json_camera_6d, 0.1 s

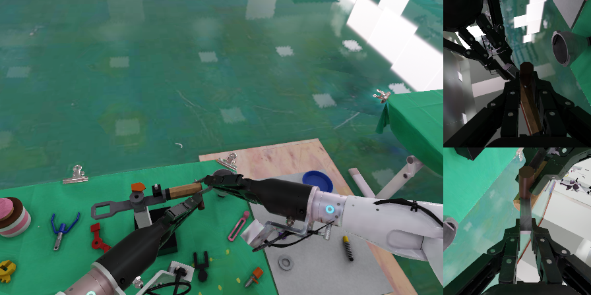R -24 81 641, -84 -11 54, -41 -52 -75, 13. L -59 123 622, 57 -41 71, -34 66 67, 15. Camera 763, 7 -65 -75
{"right": {"position": [-0.024, 0.081, 0.641], "rotation": [-0.362, 0.849, -0.386, -0.412, -0.517, -0.750], "gripper": 0.013}, "left": {"position": [-0.059, 0.123, 0.622], "rotation": [0.745, 0.623, -0.238, -0.342, 0.663, 0.666], "gripper": 0.015}}

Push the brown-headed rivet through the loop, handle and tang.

{"right": {"position": [-0.023, 0.083, 0.639], "rotation": [-0.361, 0.848, -0.387, -0.412, -0.517, -0.750], "gripper": 0.025}, "left": {"position": [-0.063, 0.120, 0.623], "rotation": [0.751, 0.618, -0.232, -0.342, 0.665, 0.665], "gripper": 0.000}}
